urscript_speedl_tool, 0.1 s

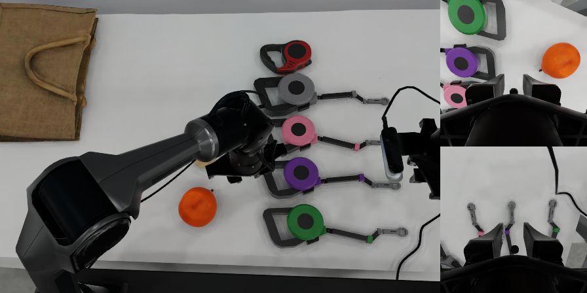R 318 741 248, -1 100 1, -6 1 -100, 30. L -4 727 245, -2 100 0, -96 -2 -28, 28. Camera 864, -7 92 38, 100 7 0

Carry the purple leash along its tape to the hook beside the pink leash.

speedl(in_tool([0.069, 0.037, -0.015, -0.01, -0.02, 0.01]), a=5) # right
rq_move(178) # right
speedl(in_tool([0.007, 0.135, -0.016, 0.00, 0.00, 0.00]), a=5) # left
rq_move(184) # left
